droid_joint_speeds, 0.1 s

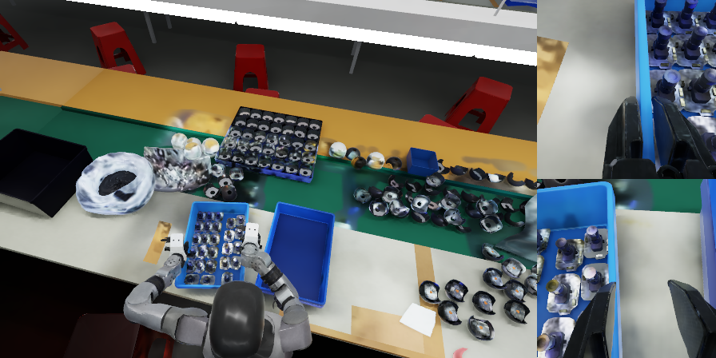R joints -51 0 30 11 63 38 -68, 382 12 104, 81 1 -59, -3 -100 -6, 37. L joints -35 80 -62 5 -91 -6 15, 348 286 61, 83 2 -55, 3 -100 0, 11. Camera -130 -46 1120, 62 0 -79, 5 -100 3

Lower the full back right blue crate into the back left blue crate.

[-0.01, 0.06, 0.05, 0.14, -0.07, -0.10, 0.08, 0.54, 0.00, -0.01, 0.00, 0.01, 0.00, -0.01, -0.01, 1.00]
